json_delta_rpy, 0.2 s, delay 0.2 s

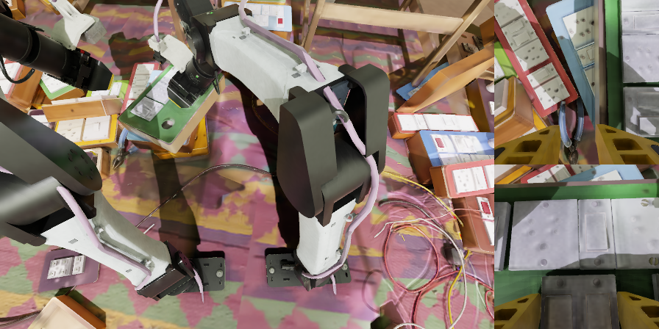R 422 136 175, 28 54 -79, 88 -48 -2, 53. L 406 301 229, 42 -25 -87, -48 -88 2, 24. Camera 40 8 564, 41 -4 -91, -5 -100 2

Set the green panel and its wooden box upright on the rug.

{"right": {"position": {"x": -0.4, "y": -2.1, "z": 16.4}, "rotation": {"roll": 0.7, "pitch": -1.2, "yaw": 0.3}, "grip": 0.13}, "left": {"rotation": {"roll": 0.1, "pitch": 0.0, "yaw": 0.0}, "grip": 0.25}}
